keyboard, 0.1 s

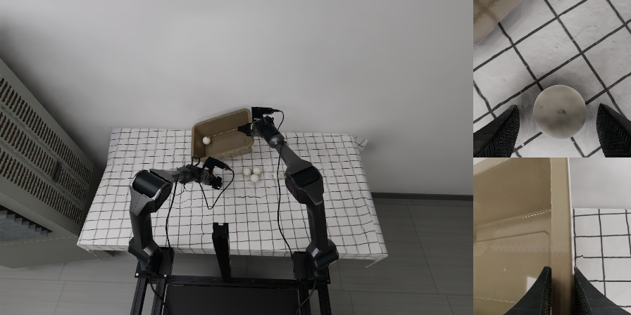R 70 889 723, -15 82 55, 99 13 7, 13. L -103 1032 552, 21 91 37, 87 0 -49, 61. Camera 1053, 1 84 55, 100 -1 0

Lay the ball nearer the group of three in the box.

R> x13 L> x5
